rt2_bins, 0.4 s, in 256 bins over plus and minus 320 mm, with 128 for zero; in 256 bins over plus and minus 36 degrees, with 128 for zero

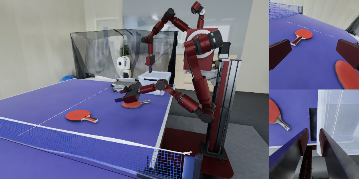R 386 -126 249, -1 -8 -100, -6 -99 8, 22. L 473 412 163, 94 -2 -34, 8 -96 28, 92. Camera 89 1238 482, 31 -91 -29, -95 -32 0

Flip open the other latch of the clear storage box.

0 132 118 125 120 112 171 197 128 128 128 128 128 128 1
